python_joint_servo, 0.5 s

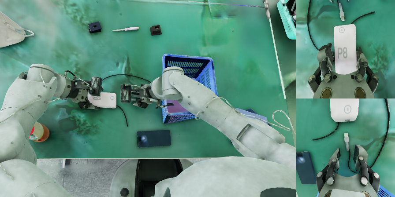R joints -46 -96 32 -57 -69 -38 53, 370 165 25, 0 50 -86, 100 -1 -1, 41. L joints 35 -40 -6 -47 106 -49 56, 370 324 26, -6 -68 -73, -100 9 -1, 71. Camera 151 195 853, 26 -10 -96, -3 -100 10
right.servo_j([-0.809, -1.671, 0.555, -1.003, -1.203, -0.662, 0.922])
right.gripper.move(0.041)
left.servo_j([0.602, -0.705, -0.110, -0.825, 1.845, -0.854, 0.971])
left.gripper.move(0.071)

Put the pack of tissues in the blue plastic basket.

right.servo_j([-0.827, -1.496, 0.715, -1.512, -0.876, -0.603, 1.427])
right.gripper.move(0.075)
left.servo_j([0.481, -0.518, -0.090, -1.231, 1.522, -1.000, 0.596])
left.gripper.move(0.030)
